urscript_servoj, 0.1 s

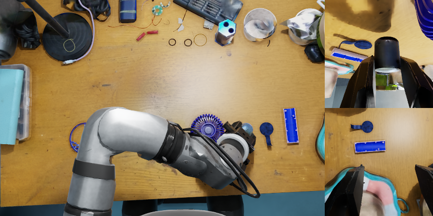R joints -112 -96 128 28 54 -27 84, 234 -299 147, 2 43 -90, 100 -3 0, 59. L joints -104 7 -102 -13 48 0 -56, 193 -147 49, 39 -45 -80, 74 67 -1, 28. Camera 165 -4 714, 12 5 -99, -4 -100 -6
servoj([-1.9585, -1.6741, 2.2313, 0.4894, 0.9411, -0.4640, 1.4635]) # right
rq_move(67) # right
servoj([-1.8111, 0.1240, -1.7808, -0.2309, 0.8329, -0.0086, -0.9733]) # left
rq_move(167) # left

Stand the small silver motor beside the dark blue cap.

servoj([-1.9509, -1.6565, 2.2322, 0.5152, 0.9498, -0.4646, 1.4711]) # right
rq_move(64) # right
servoj([-1.7813, 0.1038, -1.8202, -0.2079, 0.8800, 0.0155, -0.9639]) # left
rq_move(188) # left
